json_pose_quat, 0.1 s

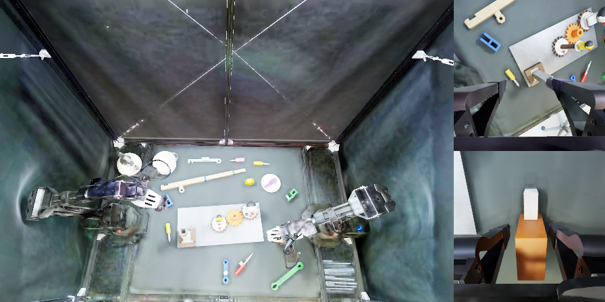R -58 -253 30, 0 1 -100, 9 -100 -1, 47. L 21 262 271, 6 -36 -93, -33 -89 33, 60. Camera -232 12 1256, 45 -1 -90, 1 -100 2
{"right": {"position": [-0.058, -0.253, 0.030], "rotation": [0.003, -0.999, -0.045, -0.001], "gripper": 0.047}, "left": {"position": [0.021, 0.262, 0.271], "rotation": [0.178, 0.970, -0.157, 0.057], "gripper": 0.060}}

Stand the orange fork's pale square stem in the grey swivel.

{"right": {"position": [-0.062, -0.259, 0.017], "rotation": [-0.014, -0.998, -0.058, -0.005], "gripper": 0.048}, "left": {"gripper": 0.061}}
